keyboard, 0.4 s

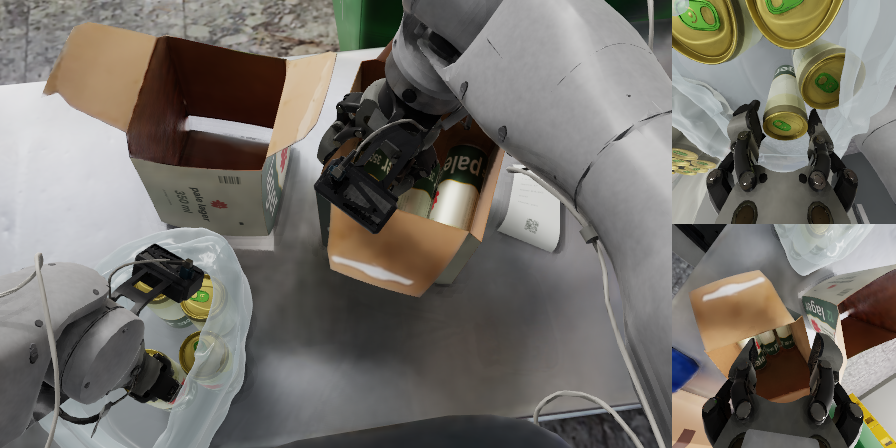R 26 636 296, -33 93 -16, -80 -19 57, 73. L -210 763 104, 0 100 0, 88 0 -48, 61. Camera 912, 0 94 35, 100 0 0

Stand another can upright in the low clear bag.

R> d17 f1 w14 i2 q3 l4 x1 L> f4 z12
